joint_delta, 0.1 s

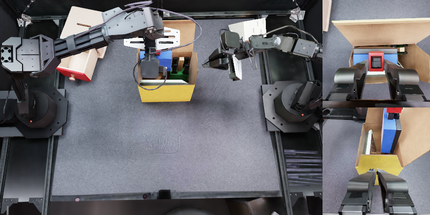R joints -32 -33 50 56 32 -72, 94 -135 218, 0 82 -58, 100 2 1, 0. L joints 9 19 -34 14 100 105, 131 25 275, 24 -4 -97, -4 -100 3, 27. Camera -285 9 1010, 29 0 -96, -2 -100 -1

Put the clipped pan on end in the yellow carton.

R500500500500500500501 L500467589499442482473
